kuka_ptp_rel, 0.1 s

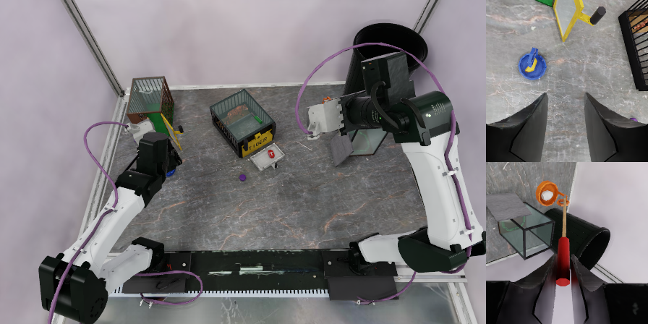R joints 21 77 110 -79 -3 -86, 289 -225 400, 64 30 -71, 69 19 70, 14. L joints -17 56 41 -21 -23 -32, 299 265 179, 82 16 -55, 33 -91 23, 38. Camera -176 1 949, 50 4 -86, 0 -100 -4

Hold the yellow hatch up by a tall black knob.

R: PTP_REL {A1 -1.94, A2 -0.11, A3 0.03, A4 0.09, A5 -0.85, A6 -0.92}
R: GRIP(0.0)
L: PTP_REL {A1 -3.02, A2 1.81, A3 1.19, A4 -0.31, A5 -2.00, A6 -1.07}
